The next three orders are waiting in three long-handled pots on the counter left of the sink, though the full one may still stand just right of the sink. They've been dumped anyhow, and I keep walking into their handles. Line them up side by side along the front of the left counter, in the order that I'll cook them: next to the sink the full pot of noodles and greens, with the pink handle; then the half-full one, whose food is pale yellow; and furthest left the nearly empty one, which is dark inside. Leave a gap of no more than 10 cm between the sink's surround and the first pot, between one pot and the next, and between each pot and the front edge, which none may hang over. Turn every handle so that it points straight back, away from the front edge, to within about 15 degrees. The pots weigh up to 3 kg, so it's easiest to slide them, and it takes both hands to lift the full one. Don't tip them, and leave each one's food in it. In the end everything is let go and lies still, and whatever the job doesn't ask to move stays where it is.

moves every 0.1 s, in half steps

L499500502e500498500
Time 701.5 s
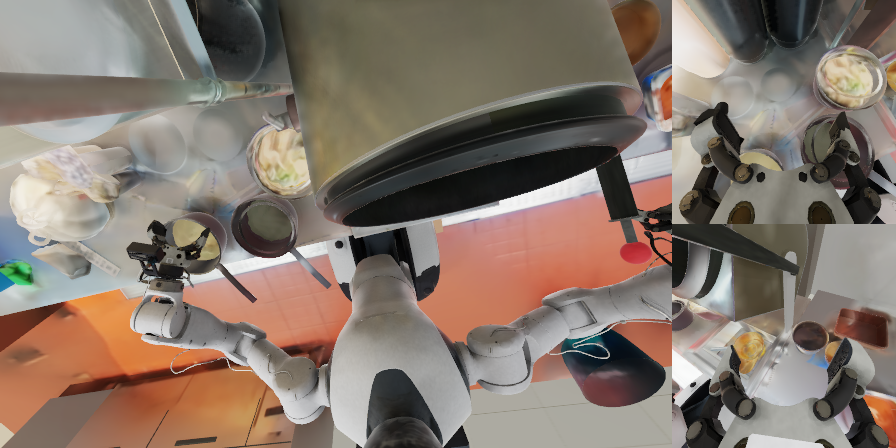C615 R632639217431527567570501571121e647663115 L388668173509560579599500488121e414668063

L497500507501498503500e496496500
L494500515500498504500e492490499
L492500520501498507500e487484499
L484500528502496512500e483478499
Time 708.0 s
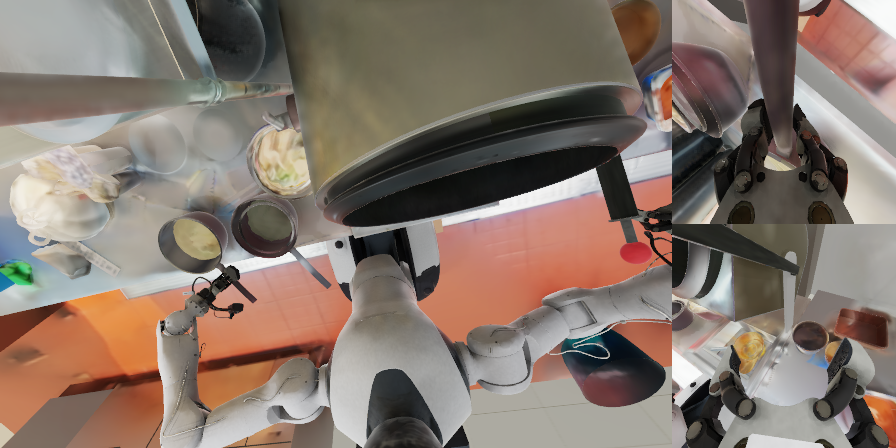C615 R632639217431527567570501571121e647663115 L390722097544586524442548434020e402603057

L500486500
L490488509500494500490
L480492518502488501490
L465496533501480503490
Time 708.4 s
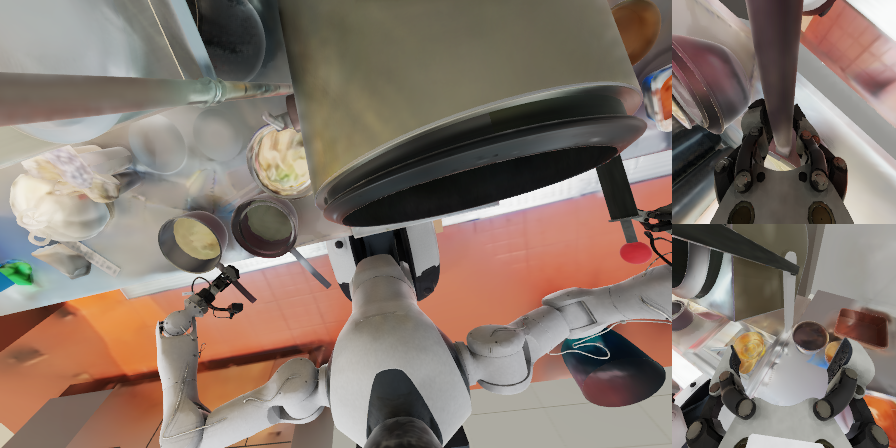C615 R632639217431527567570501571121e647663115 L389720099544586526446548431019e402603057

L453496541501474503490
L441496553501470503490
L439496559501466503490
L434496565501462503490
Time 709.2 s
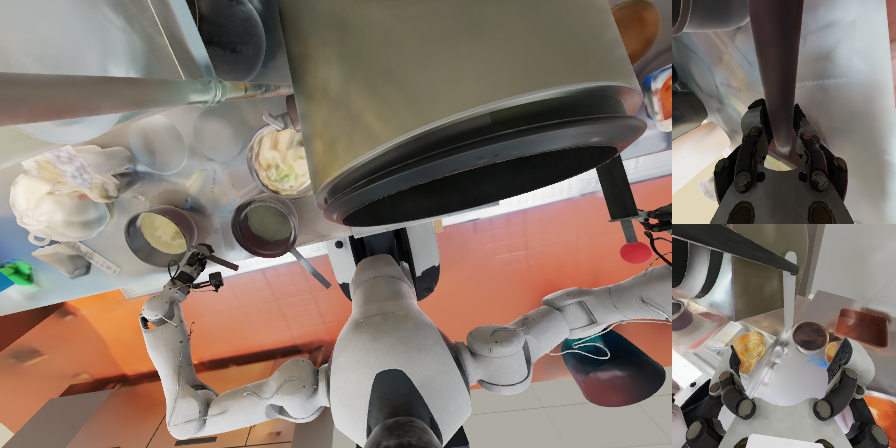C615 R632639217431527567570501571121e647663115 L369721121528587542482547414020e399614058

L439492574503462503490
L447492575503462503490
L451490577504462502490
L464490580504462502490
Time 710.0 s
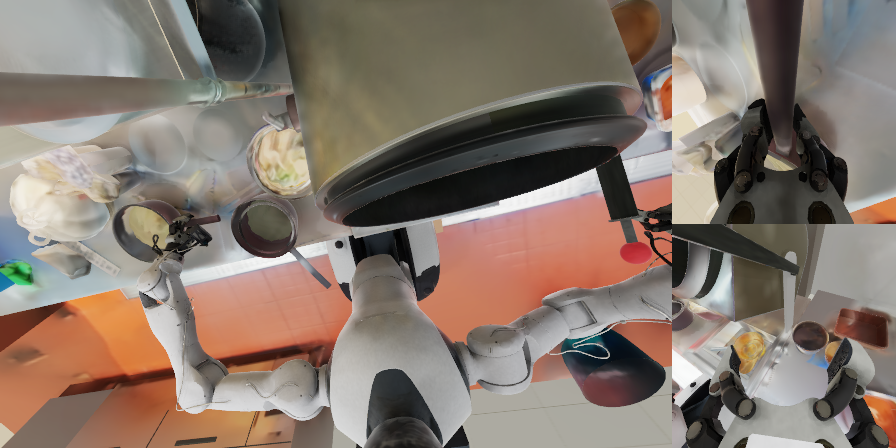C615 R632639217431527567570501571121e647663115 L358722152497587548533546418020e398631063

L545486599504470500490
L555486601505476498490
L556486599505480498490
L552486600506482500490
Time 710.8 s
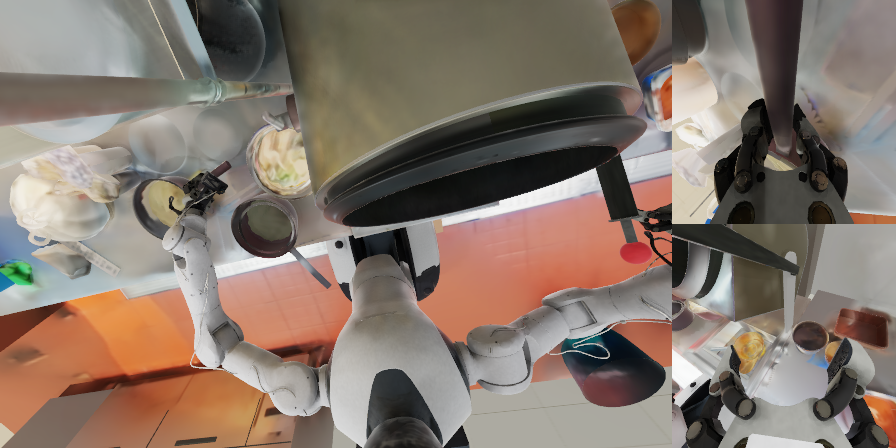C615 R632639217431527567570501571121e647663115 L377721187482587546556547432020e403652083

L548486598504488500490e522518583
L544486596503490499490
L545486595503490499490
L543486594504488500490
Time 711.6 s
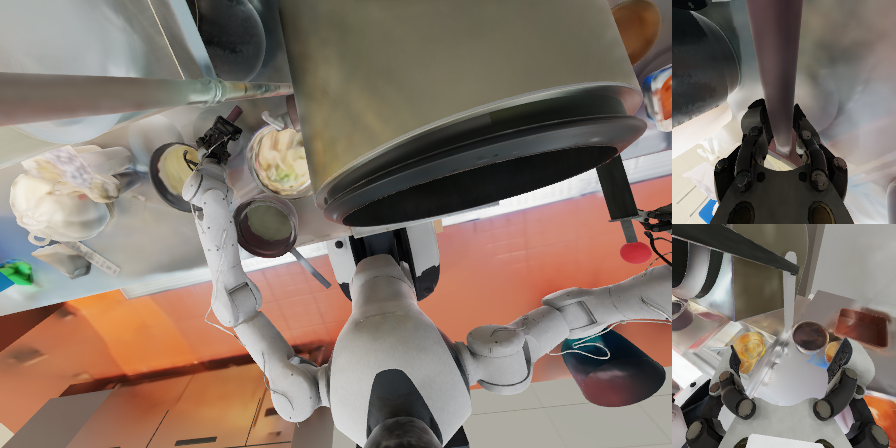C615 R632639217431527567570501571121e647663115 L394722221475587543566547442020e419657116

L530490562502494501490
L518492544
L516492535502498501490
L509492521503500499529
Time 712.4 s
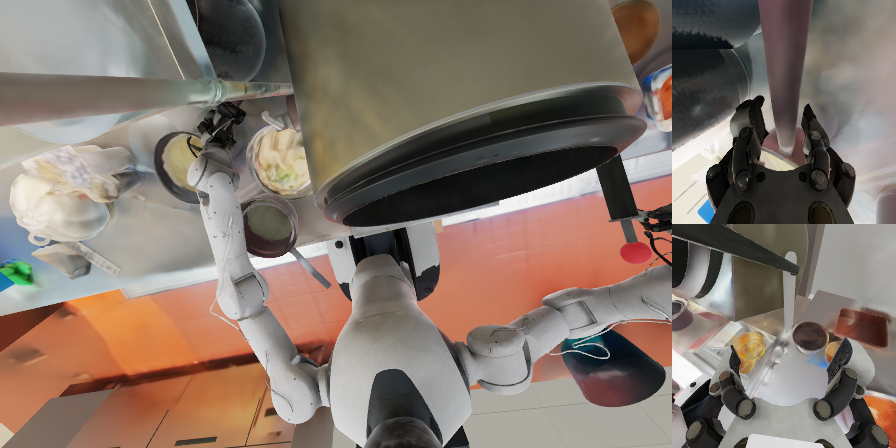C615 R632639217431527567570501571121e647663115 L398720229474586544568548445047e426654125

hold
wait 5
L502482496
L506464492
L508434486501502498500
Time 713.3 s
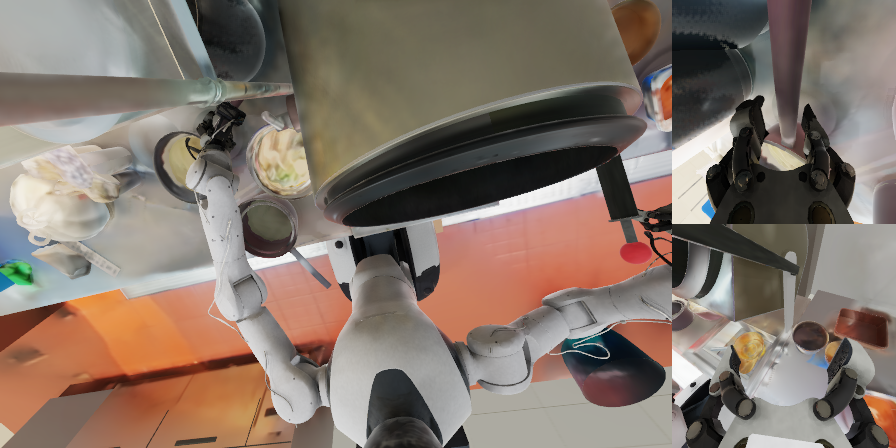C615 R632639217431527567570501571121e647663115 L399717229474586543567548444047e424654124

L509418478498506499500
L515410463491518496540
L523414449484532496540
L519426443486534496530
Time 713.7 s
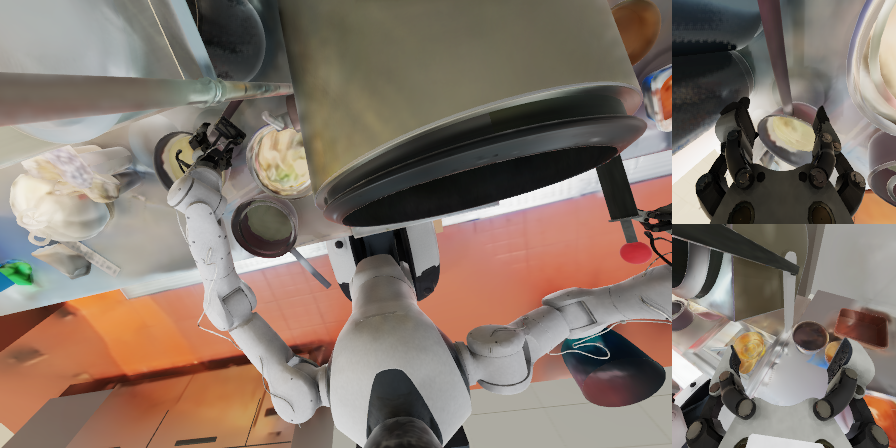C615 R632639217431527567570501571121e647663115 L404699219483591538558540429082e416650117

L522444438489532495512e446454454
L521464439489526495500e448448454
L511472442490524498500
L515482448493522497500
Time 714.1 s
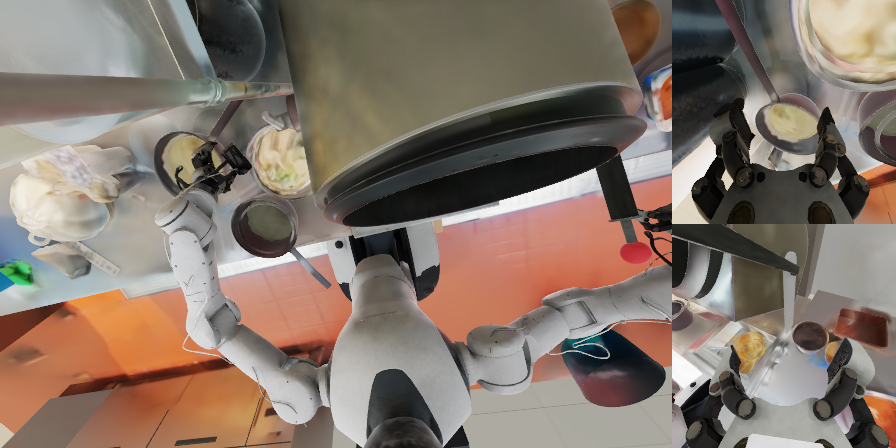C615 R632639217431527567570501571121e647663115 L408692208494594534545533417090e408643110

L514488450493520497500
L516490452493520497500
L509488452494518500500
L508490454494518498500
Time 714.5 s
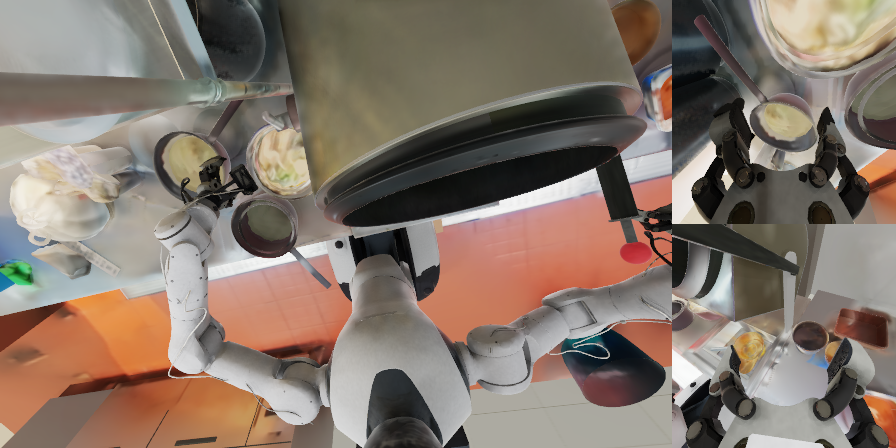C615 R632639217431527567570501571121e647663115 L413690198503596529532527409090e402628102

L511494453494518498500
L506494450496518500500
L512496451494518498500
L512496451495518496500
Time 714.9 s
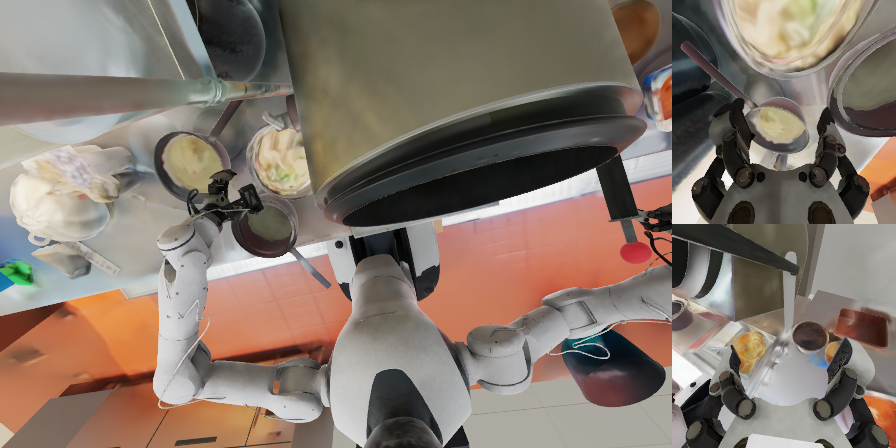C615 R632639217431527567570501571121e647663115 L417689188509596525520523405090e400613096

L514496450495520496500
L518498442495522496500
L521498439496524494500
L527500431498528490500
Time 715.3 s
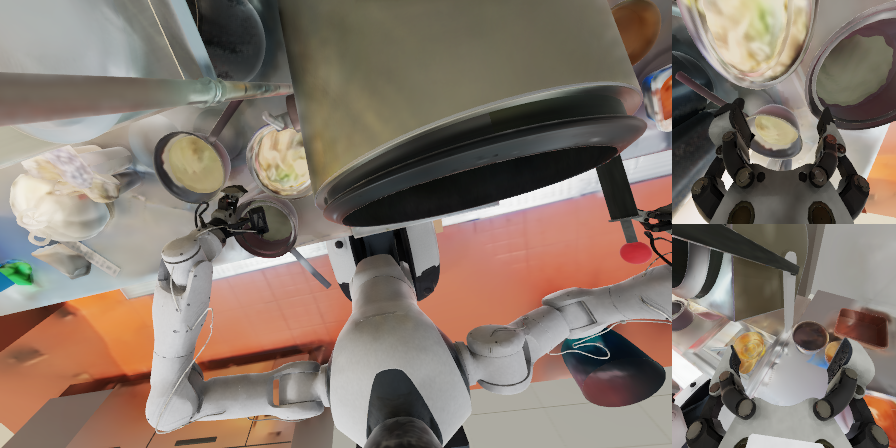C615 R632639217431527567570501571121e647663115 L422689176518596520503520402090e401603090

L528502423498532490500
L534504414496534488500e497482449
L539504412498536484500
L538506414500534485500
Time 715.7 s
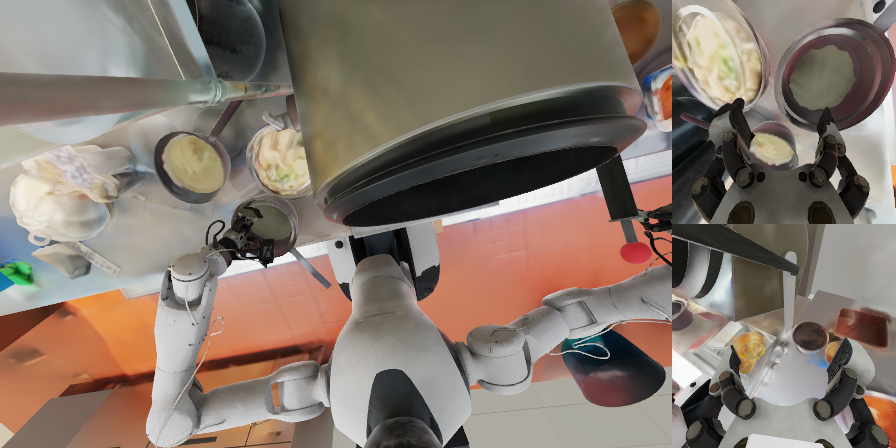C615 R632639217431527567570501571121e647663115 L428690159531594512479519404090e400601080

L539506417502532484500
L538504425502530484500e497516445
L537504433502528484500e501508455
L527502442503524488500
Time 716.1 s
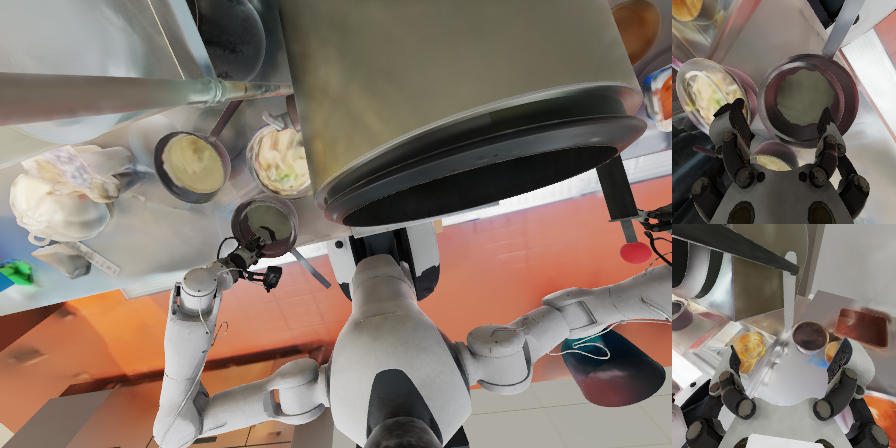C615 R632639217431527567570501571121e647663115 L435692144542591505460523411090e399605069

L526502448504520486500
L527500455505518487500
L527500457505518489500e514458488
L523500460505516489500e516434502
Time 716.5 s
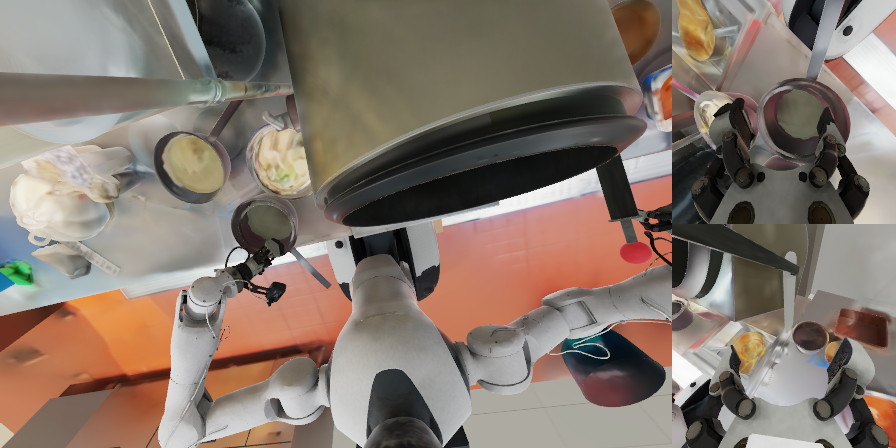C615 R632639217431527567570501571121e647663115 L440692135550586502451530418090e400605063

L512506455500514494500
L519504454502516490500
L522502453502518490500
L518504458501514492500
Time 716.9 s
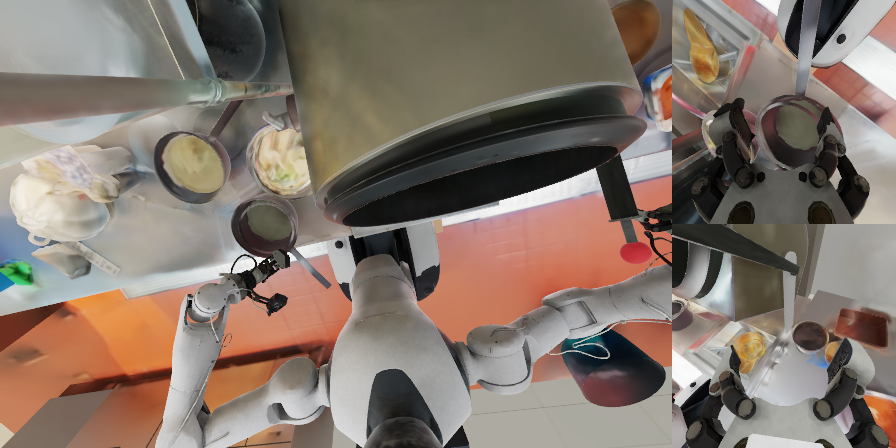C615 R632639217431527567570501571121e647663115 L444693126556583497444535425090e402598062

L515504463503512493500
L508500480502506496500
L503500493
hold
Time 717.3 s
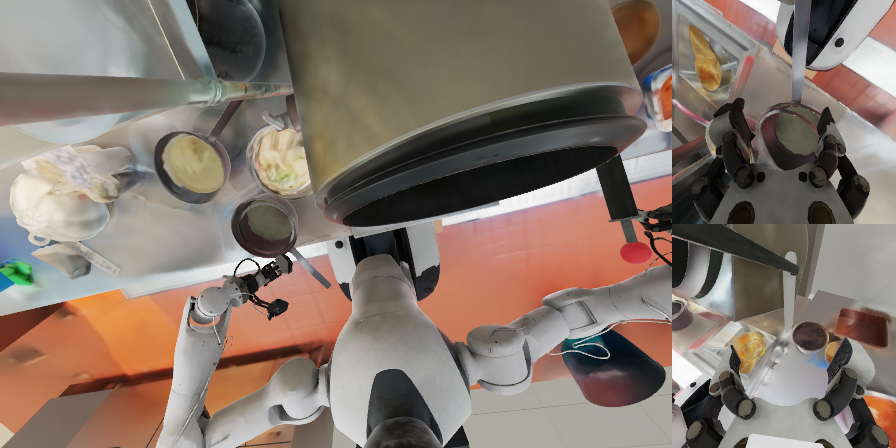C615 R632639217431527567570501571121e647663115 L445693122557582496442537428090e403595061

hold
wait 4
L518516488501502498467
L532534474501502498467
L546550463498502499478
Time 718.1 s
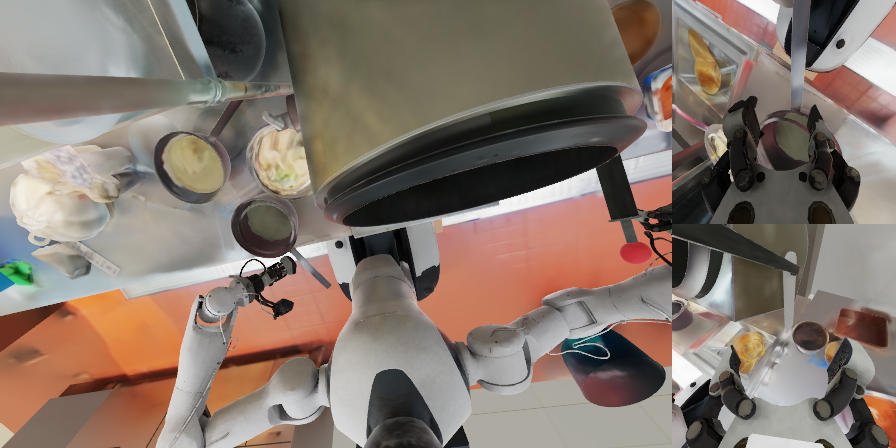C615 R632639217431527567570501571121e647663115 L449698119557582496441538428060e403597061

L552560459498504499494
L548562464
L539562473
L528550484
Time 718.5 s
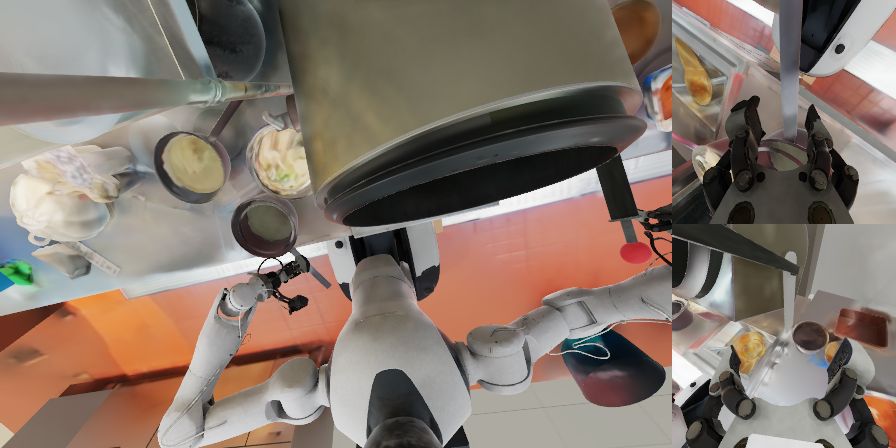C615 R632639217431527567570501571121e647663115 L457710114557582495440537429057e400606062

L521540491e490544504
L514536497
L512536498
L511532500
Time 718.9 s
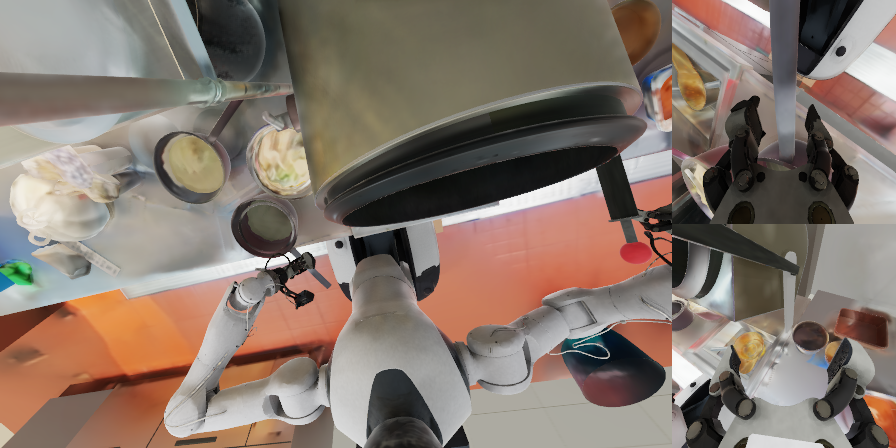C615 R632639217431527567570501571121e647663115 L460717113557582494440537429057e398615061

L509528499
L504516500500500500460
L502506501500500500460
L499502502500500500460
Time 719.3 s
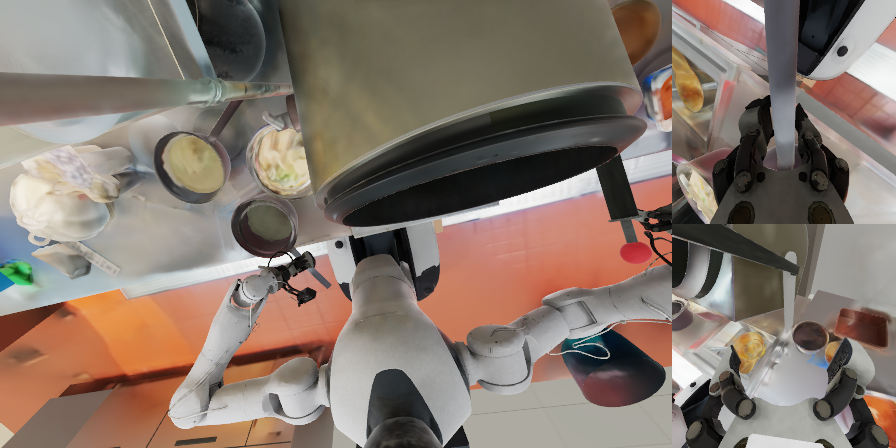C615 R632639217431527567570501571121e647663115 L461720113558582494440538429025e398620060

L497502501500500500475
L497502501500500500478
L497502501500500500478
L497500501500500500478
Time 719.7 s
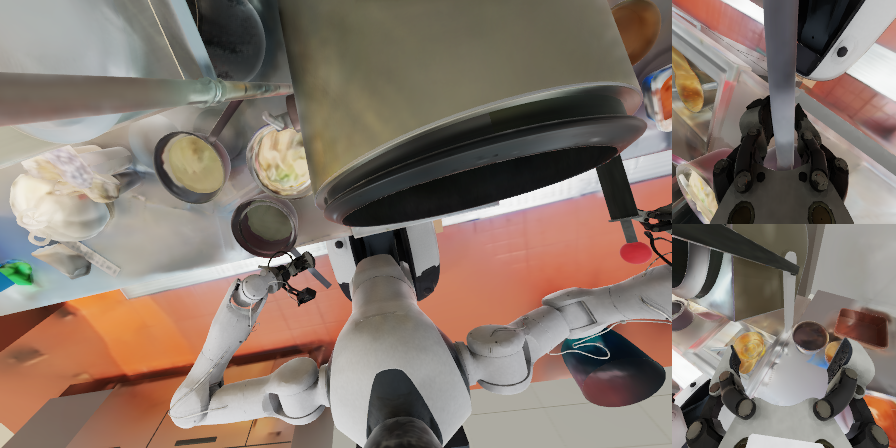C615 R632639217431527567570501571121e647663115 L461720113558581494440538429023e398620060

L497500501
L498502499
L500500500
L499500502
L497494501
L498486499
L492488503500494500490
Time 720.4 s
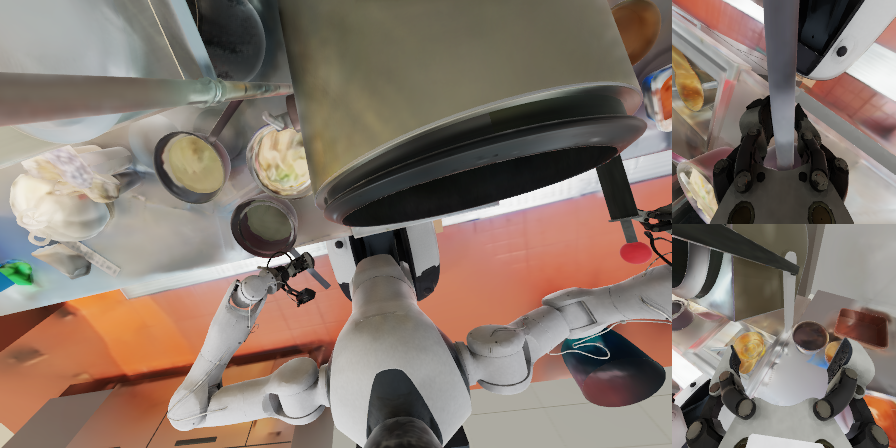C615 R632639217431527567570501571121e647663115 L460719113558581495441538429023e398618061

L487494505500488500490
L475498509500482500490
L462498512499478502490
L448498515499474502490
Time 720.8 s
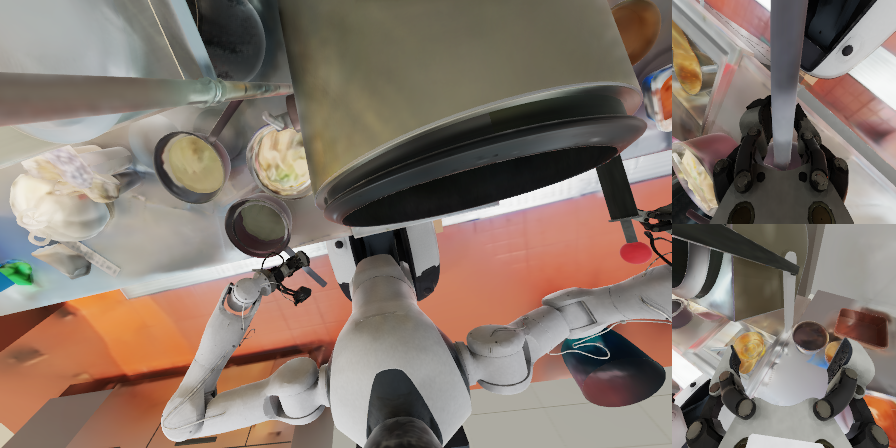C615 R632639217431527567570501571121e647663115 L456718115559581503451539422023e399610062

L442498515499472502490
L436500514497470503490
L434500518497470501490
L431500519500470500490
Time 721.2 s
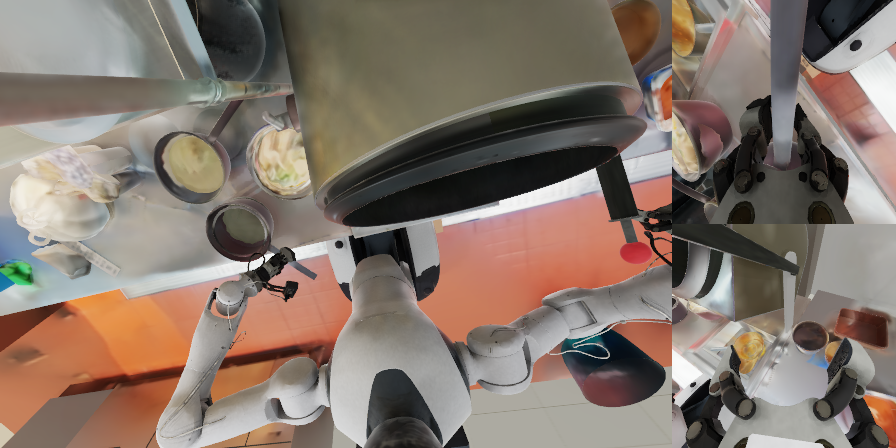C615 R632639217431527567570501571121e647663115 L443718119556581515469538413023e400603063

L429500520499468502490e507472514
L427498519497468501490e505474515
L424500516497470501490
L421500519498470499490
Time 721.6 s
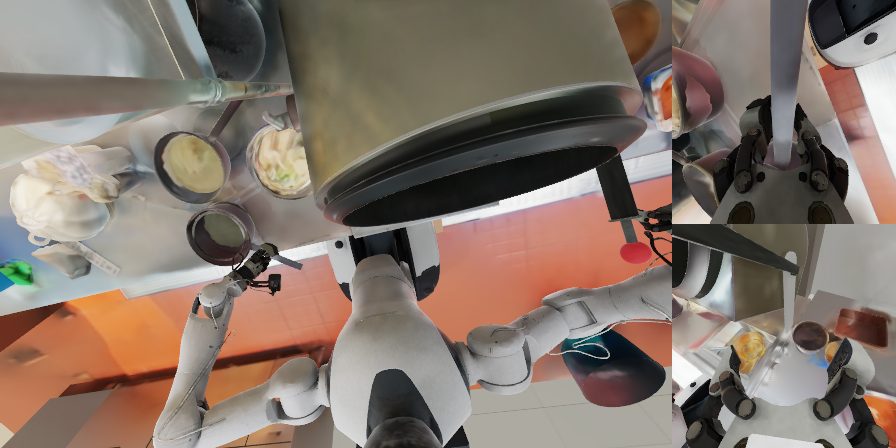C615 R632639217431527567570501571121e647663115 L428718123552581527489538408023e401600065

L420500521498468499490
L416500524500468500490
L415498521500468500490e499500508
L413498522500468500490e498502510
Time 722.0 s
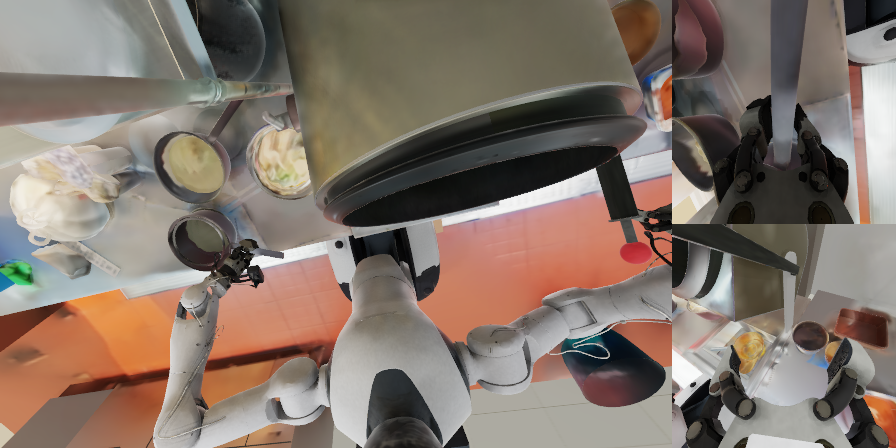C615 R632639217431527567570501571121e647663115 L411718128544581538510538408023e401601065

L410500519499470502490
L405500521500470500490
L405498521501470498490
L400498521500470500490
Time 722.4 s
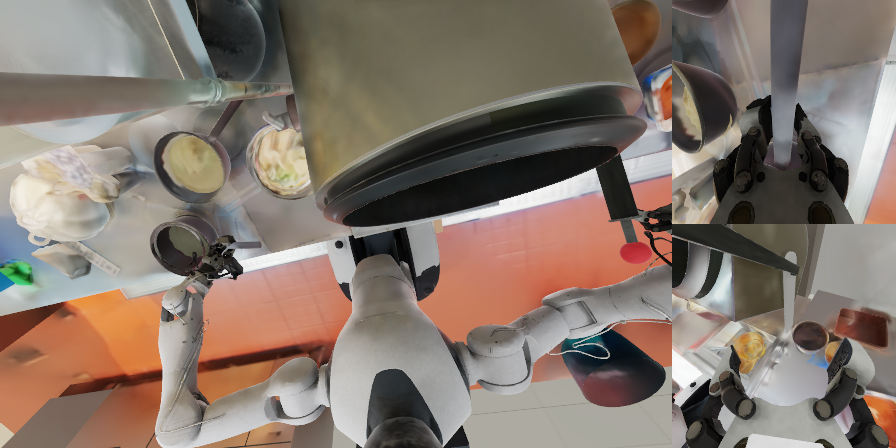C615 R632639217431527567570501571121e647663115 L392719132535582546529537412023e400605064

L401498519500472500490e493528501
L400496521502472501490e493534501
L401496519502472501490
L401496519503470499490
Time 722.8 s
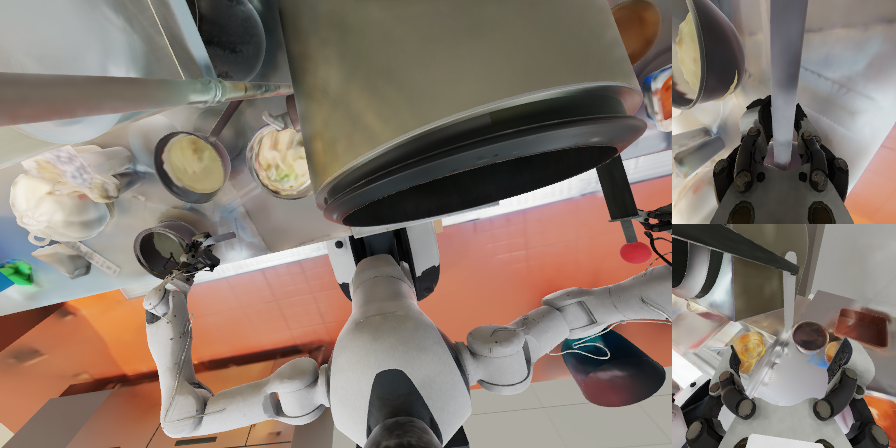C615 R632639217431527567570501571121e647663115 L372719135525582551546536419023e398614063

L398496520503470499490
L398496520504468502490
L397492524506464500490
L403488531506462500490e512602503
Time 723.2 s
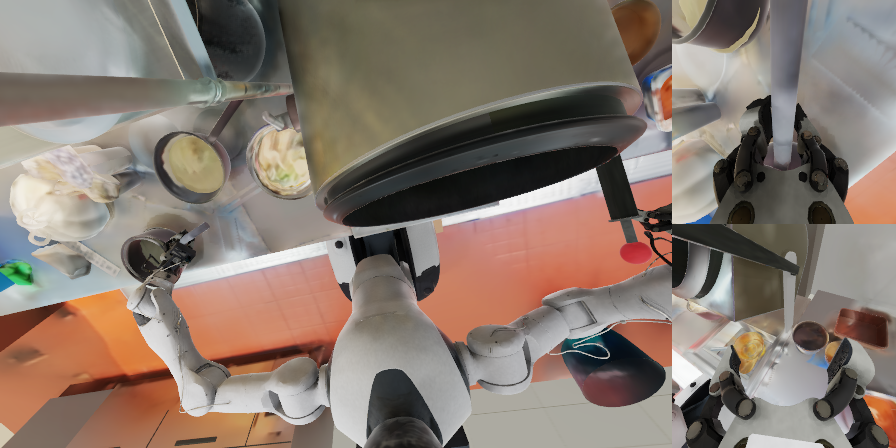C615 R632639217431527567570501571121e647663115 L352720136512583554564535431023e399632059

L405486536508460501490
L420484540508460501490
L433486541506460500490
L448486546505460498490
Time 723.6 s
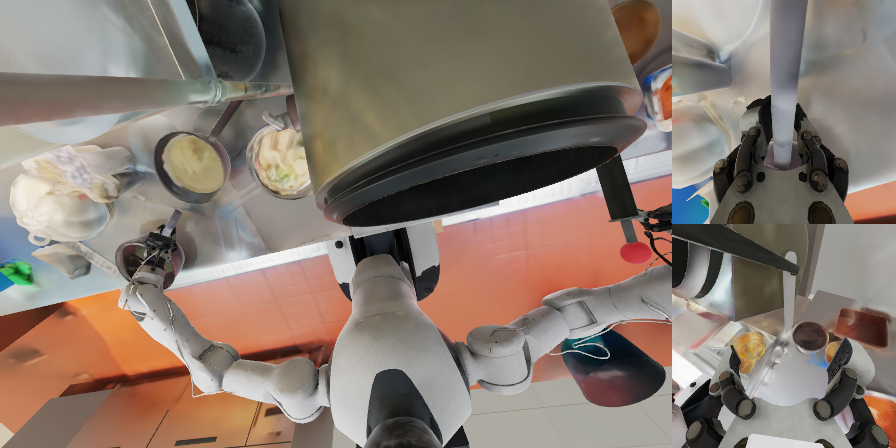C615 R632639217431527567570501571121e647663115 L336720141494583555580537453023e401645064

L456486549505460498490
L468486552507462499490e503518523
L478486554507462499490e502512520
L488488554504466500490
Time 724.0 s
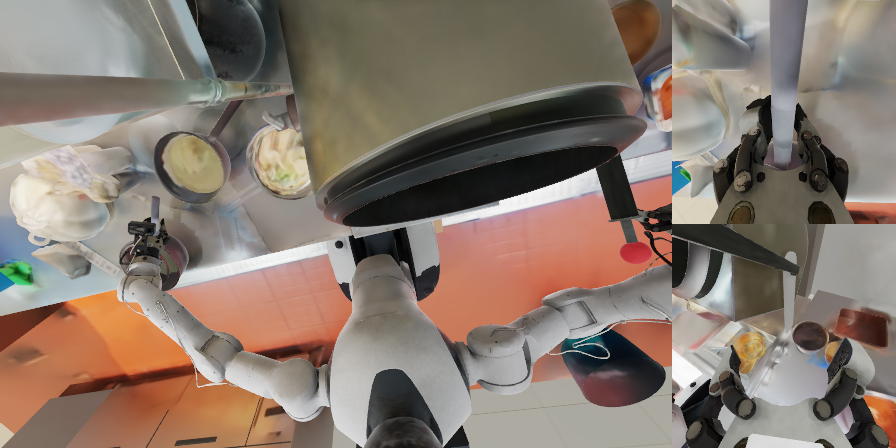C615 R632639217431527567570501571121e647663115 L328720147480583552590537477023e402650068

L491488557506466500490
L496486561507466499490
L502486564507466499490
L503488564507466499490
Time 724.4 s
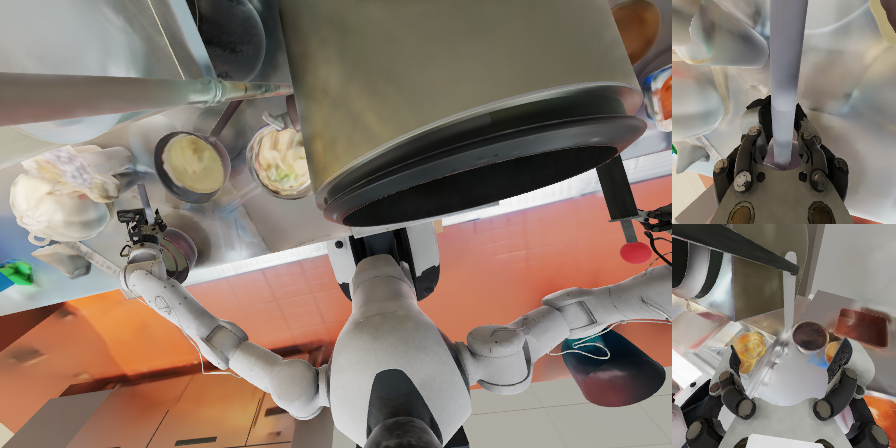C615 R632639217431527567570501571121e647663115 L325720156463583543592538505023e405656076

L504488562507468499490
L503490555507474499490
L502492548507480499490
L502492538504486500490
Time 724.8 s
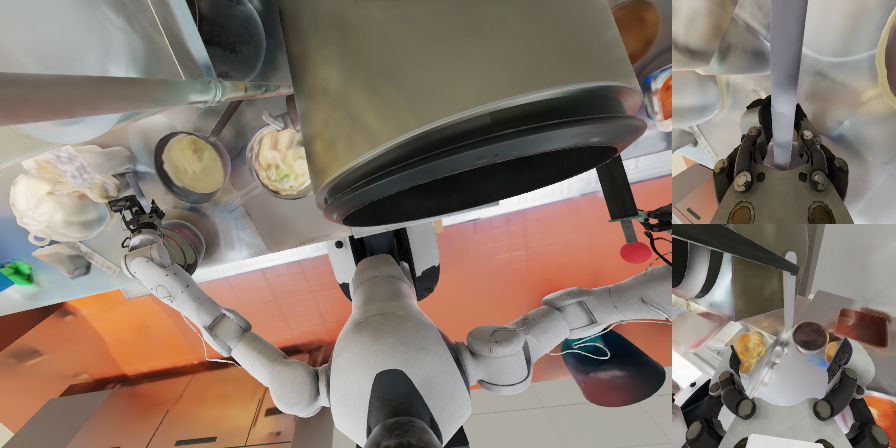C615 R632639217431527567570501571121e647663115 L325720163456582537590538522023e407659084

L505494530504490500490
L504494521504496500525
L505494515503500499525
L504494512503500499520
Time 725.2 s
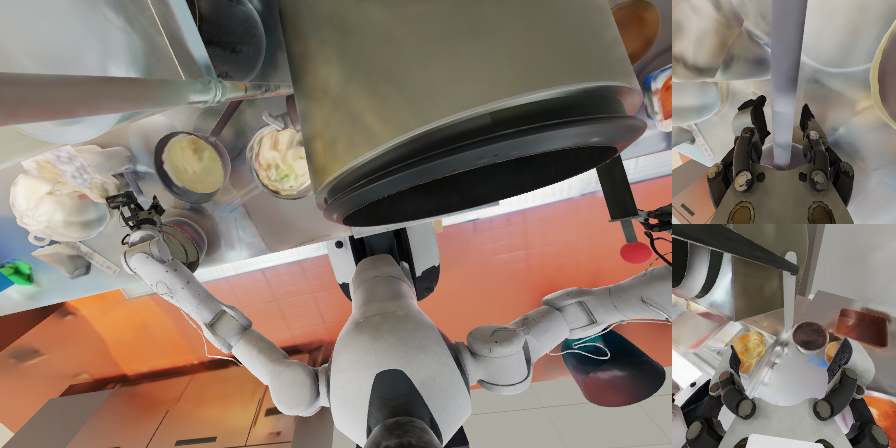C615 R632639217431527567570501571121e647663115 L325719166455582536589538526044e407659087

L503498508503500499505
L504498506
L504498506
L500498504
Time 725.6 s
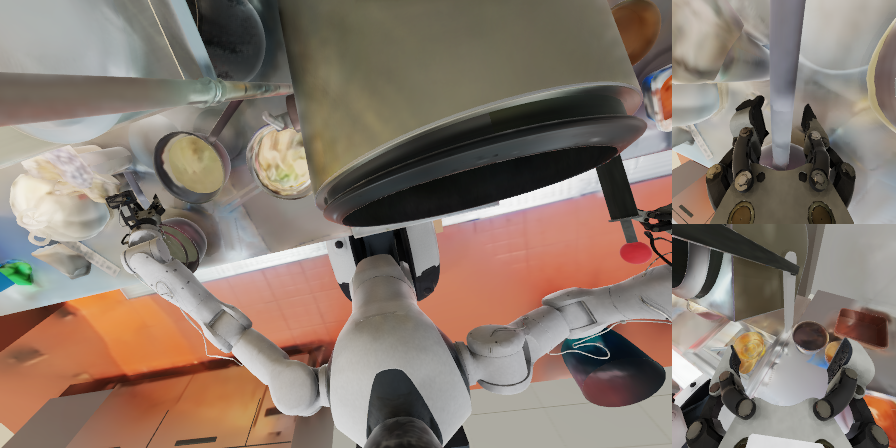C615 R632639217431527567570501571121e647663115 L325719167455582536589537527046e407659087

hold
hold
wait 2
L505482498
L509464493
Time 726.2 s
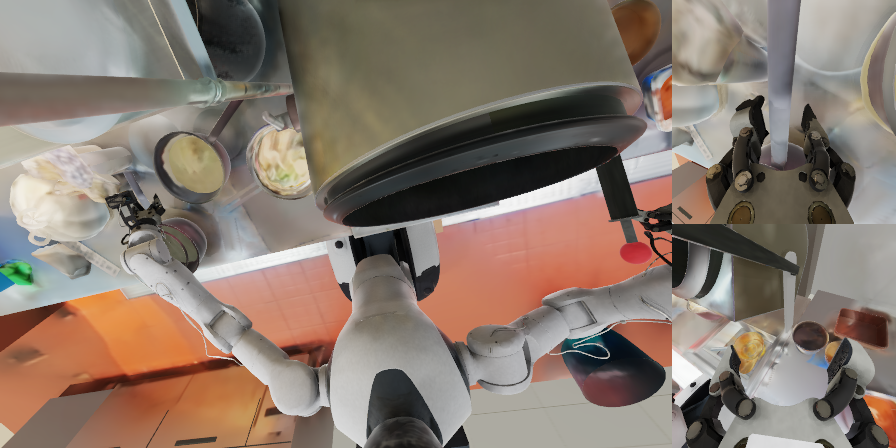C615 R632639217431527567570501571121e647663115 L326718168456582537589537527046e407660087

L511436483499502502500
L516420478497504501500
L524422478488524504488
L534432475481544505488
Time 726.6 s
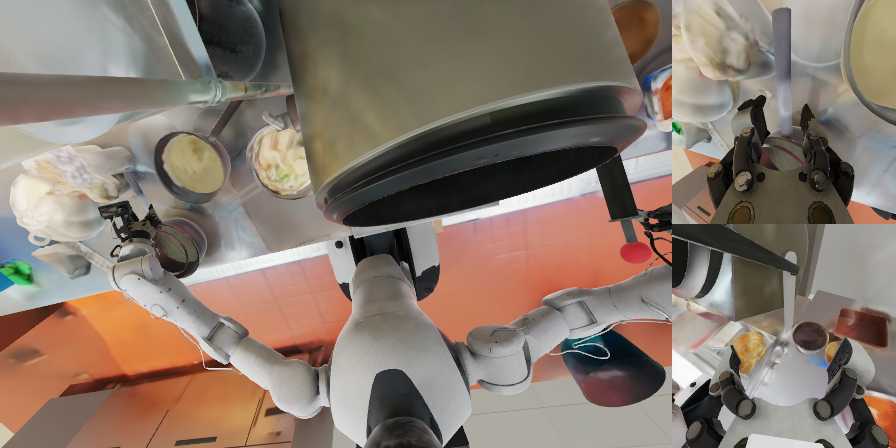C615 R632639217431527567570501571121e647663115 L332703164460584538592538512040e404655077

L544446468479552504492
L551456465478554506500
L561470463480552507500
L568478461482552506500
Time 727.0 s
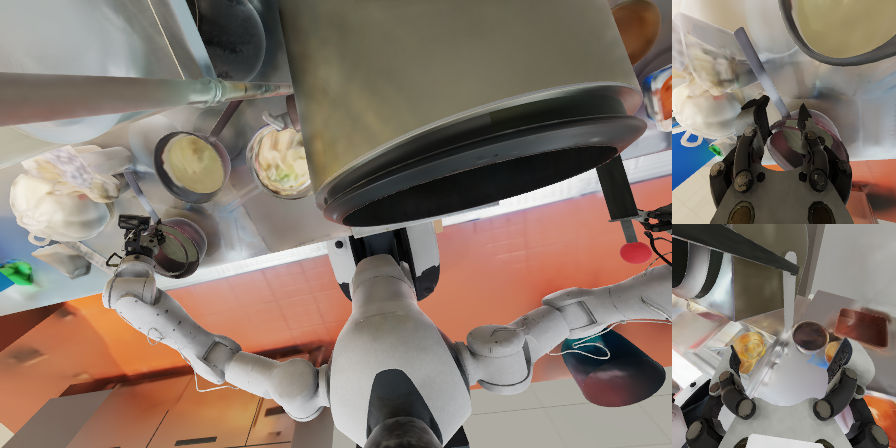C615 R632639217431527567570501571121e647663115 L343695159472587539588540476035e401648068

L569488464485548505500
L570492468485544505500e493428445
L574496474488538504500e496438457
L575498477487536505500
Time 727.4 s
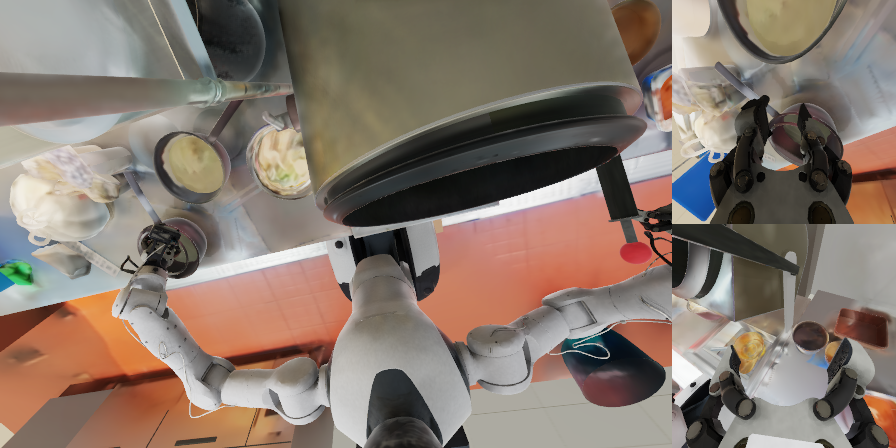C615 R632639217431527567570501571121e647663115 L360692153484591539572538442035e400636057

L584502490488532504500
L589498500490528504500e498470488
L598496510488526504500e491446501
L602500515485522505500
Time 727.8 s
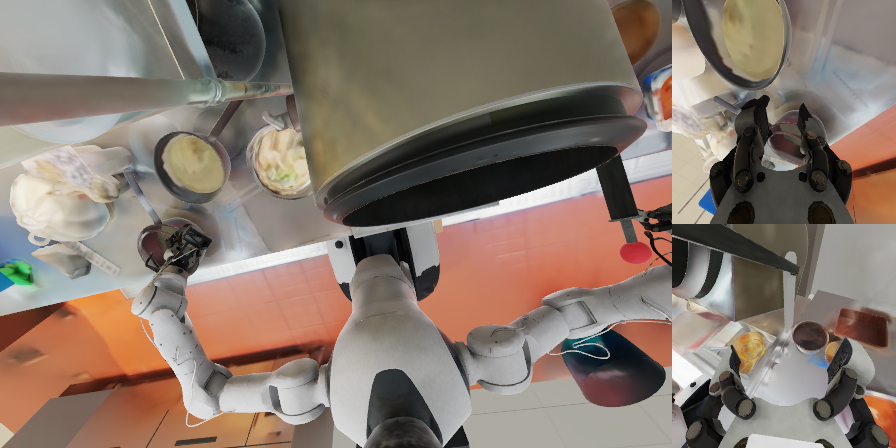C615 R632639217431527567570501571121e647663115 L376691154489593535560535428035e400632055

L604502522487522505500
L604502526485522505500
L601502529485520505500
L597502532485520505500e501404587
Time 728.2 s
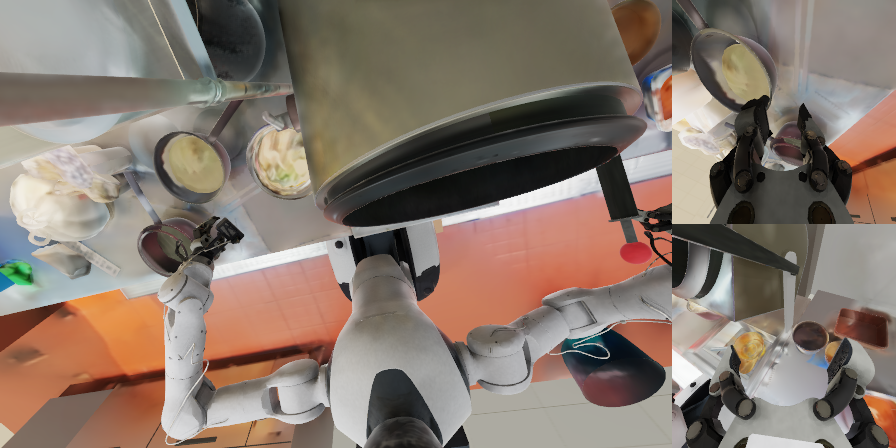C615 R632639217431527567570501571121e647663115 L400690161491596528548529417035e398611068

L598506535484520502500e510420600
L600506540485518500500
L598504541485516500500
L594504544485514500500
